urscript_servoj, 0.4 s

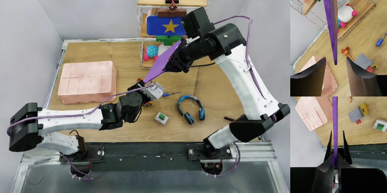R joints 31 85 110 -81 -8 67, 242 -92 348, 40 42 -82, -43 -70 -57, 4. L joints -73 76 45 18 -47 26, 243 1 231, 90 -40 -17, -42 -70 -58, 40. Camera -167 -19 861, 49 2 -87, -1 -100 -2
servoj([0.5496, 1.4812, 1.9240, -1.4102, -0.1453, 1.1741]) # right
rq_move(242) # right
servoj([-1.2698, 1.3329, 0.7840, 0.3082, -0.8180, 0.4603]) # left
rq_move(130) # left

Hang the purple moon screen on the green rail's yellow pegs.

rq_move(255) # right
servoj([-1.2244, 1.3610, 0.7887, 0.3556, -0.7566, 0.4672]) # left
